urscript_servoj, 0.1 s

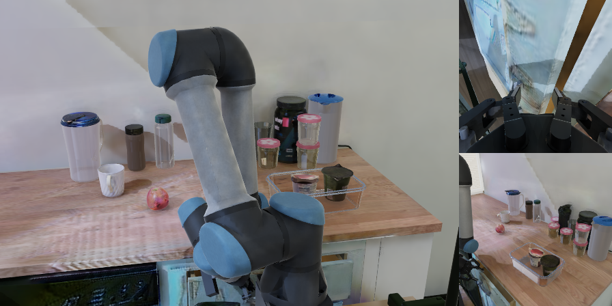R joints -161 -53 151 -39 129 102, 207 46 -89, 58 -47 -66, 78 10 61, 49. Camera -929 338 710, 92 -19 -35, -20 -98 0
servoj([-2.8132, -0.9333, 2.6410, -0.6770, 2.2578, 1.7802])
rq_move(108)

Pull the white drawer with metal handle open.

servoj([-2.7888, -0.9517, 2.5978, -0.4916, 2.2591, 1.8979])
rq_move(107)
